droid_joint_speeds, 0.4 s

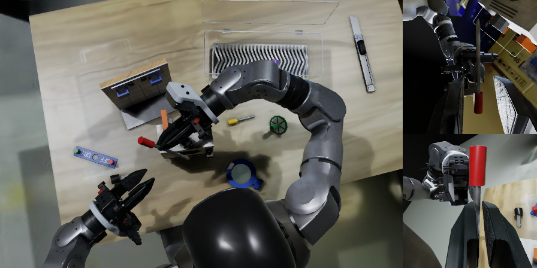R joints -61 -49 28 -9 92 56 37, 222 35 220, -18 97 -18, 85 6 -52, 5. L joints -1 48 34 -33 94 -68 46, 184 92 192, 25 -97 -4, 79 23 -57, 26. Camera 100 19 931, 15 -8 -99, -46 -89 0

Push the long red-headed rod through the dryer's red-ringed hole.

[0.12, 0.03, -0.01, -0.09, -0.01, -0.10, 0.01, 1.00, -0.04, 0.02, -0.03, -0.04, 0.02, 0.01, 0.05, 0.68]
